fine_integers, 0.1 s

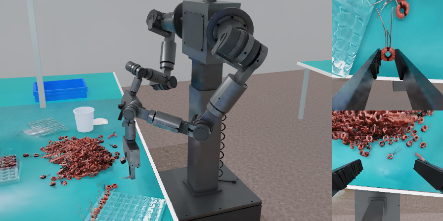R 455 -118 160, 39 -1 -92, 0 -100 0, 96. L 509 319 68, 0 0 -100, -3 -100 0, 24. Base. Camera 830 1715 901, -31 -89 -34, -94 33 0
45534,-11796,16001,30745,-34,6218,9591,50894,31918,6780,31410,-516,-76,2353,0,0,0

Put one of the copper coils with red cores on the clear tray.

45539,-11806,16003,30742,-40,6233,9599,50626,37179,6800,31410,-519,-72,0,-1,0,6
